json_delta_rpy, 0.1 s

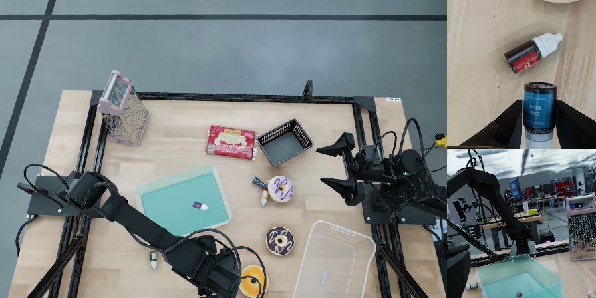R 32 -225 233, 3 98 18, 99 0 -15, 80. L -232 51 56, -10 -18 -98, -98 -16 13, 19. Camera -292 20 1024, 42 1 -91, 2 -100 0

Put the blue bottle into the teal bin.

{"left": {"position": {"x": 19.8, "y": 1.1, "z": 12.3}, "rotation": {"roll": 0.9, "pitch": -0.3, "yaw": 0.7}, "grip": 0.00}}
